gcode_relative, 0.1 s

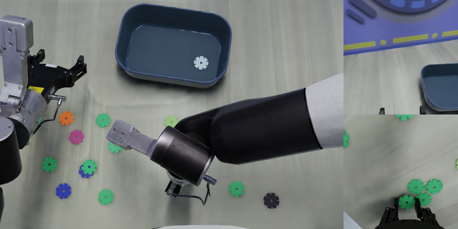R 255 -13 21, 1 0 -100, 87 -50 1, 32. L 462 216 156, 81 -14 -57, -17 -98 -1, 69. Camera 149 2 858, 28 0 -96, -1 -100 -1

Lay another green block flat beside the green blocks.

T1 G91 G1 X0.0 Y0.0 Z0.0 A0.0 B0.0 C0.0 S24.2
